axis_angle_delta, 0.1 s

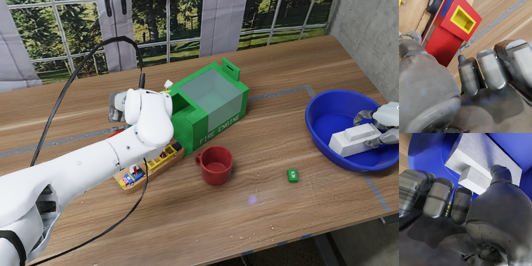R 483 -553 67, 24 9 -97, -97 3 -23, 41, tips -59 -137 235, -57 -191 236, -23 -143 136, -2 -144 133, 17 -151 126. L 651 73 101, -15 33 -93, 92 40 0, 75, tips -87 121 221, -89 209 221, -45 148 126, -24 150 123, -4 157 116. Camera 39 67 852, 59 -17 -79, -28 -96 0

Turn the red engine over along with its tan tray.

right position: 0.0 0.0 0.0; rotation: 0.42 0.88 0.23 0.1; gripper: 0.0; thumb: 0.0 0.0 0.0
left position: -0.1 0.6 -0.9; rotation: 0.30 0.34 0.89 0.2; gripper: 7.8; thumb: 0.0 0.0 0.0; index: 0.0 -0.1 0.0; ring: 0.0 0.0 0.0
